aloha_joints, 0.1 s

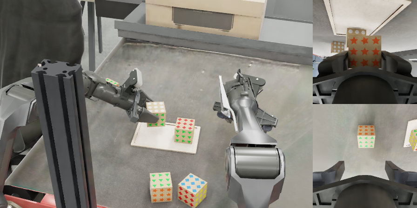R joints 13 90 -77 -18 50 32, 412 -257 170, 56 -11 -82, 19 98 -1, 85. L joints -13 125 -96 -69 49 98, 493 31 87, 31 -80 -52, 93 36 0, 56. Camera -548 -284 913, 77 23 -59, 28 -96 0
[-0.224, 2.186, -1.677, -1.207, 0.859, 1.714, 0.65, 0.219, 1.579, -1.351, -0.322, 0.876, 0.558, 1.00]

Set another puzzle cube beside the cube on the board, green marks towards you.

[-0.221, 2.321, -1.906, -1.215, 1.116, 1.721, 0.17, 0.219, 1.579, -1.351, -0.322, 0.876, 0.558, 1.00]
